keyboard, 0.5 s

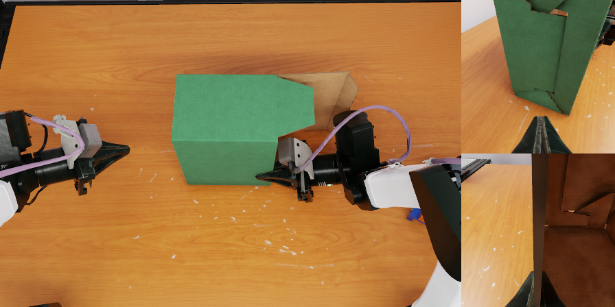R 45 788 295, -96 27 2, 2 -1 100, 3. L -203 716 314, 86 34 37, 40 -1 -92, 0. Camera 850, -2 92 40, 100 2 0

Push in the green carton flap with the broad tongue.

R> d43 r43 w13 i1 q5 l19 x3 L> r2
